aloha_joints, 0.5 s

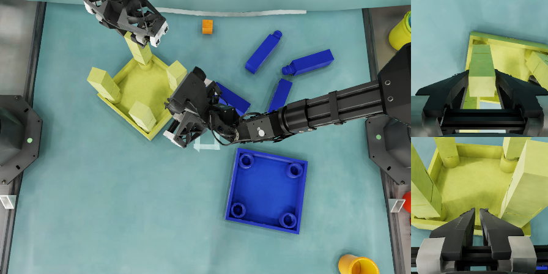R joints 2 32 18 69 -30 -46, 83 80 39, 45 70 -55, 84 -54 0, 4. L joints 32 8 15 0 67 -29, 196 147 125, 0 0 -100, -49 -87 0, 30. Camera -131 7 668, 21 -1 -98, 0 -100 1
[0.555, 0.132, 0.270, -0.002, 1.165, -0.513, 0.46, 0.028, 0.557, 0.321, 1.208, -0.520, -0.797, 0.07]

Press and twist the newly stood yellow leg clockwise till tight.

[0.555, 0.158, 0.293, -0.001, 1.148, -0.517, 0.29, 0.026, 0.567, 0.327, 1.220, -0.516, -0.810, 0.07]
